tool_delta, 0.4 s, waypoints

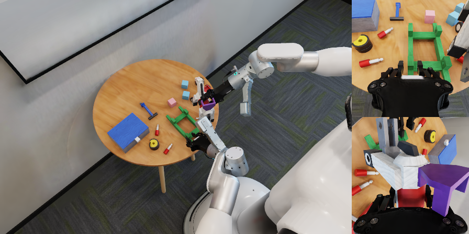R 122 784 523, -68 71 -17, -69 -70 -17, 40. L 69 879 412, -52 58 63, 77 0 64, 26. Camera 932, 0 86 50, 100 0 0

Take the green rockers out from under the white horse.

R501504499499500500460 L498500507500500500501
